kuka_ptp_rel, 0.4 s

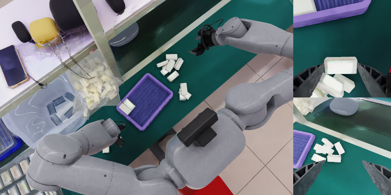R joints -43 17 15 -114 77 26 15, 347 -393 191, 49 22 -84, 39 -92 -1, 82. L joints -26 -62 81 -121 -67 21 -3, 252 230 56, -1 1 -100, -100 1 1, 68. Camera 120 124 1089, 18 -15 -97, -64 -77 0

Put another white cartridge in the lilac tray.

L: PTP_REL {A1 -3.32, A2 -0.57, A3 -1.32, A4 -1.95, A5 -1.72, A6 1.31, A7 -1.55}
L: GRIP(57.6)
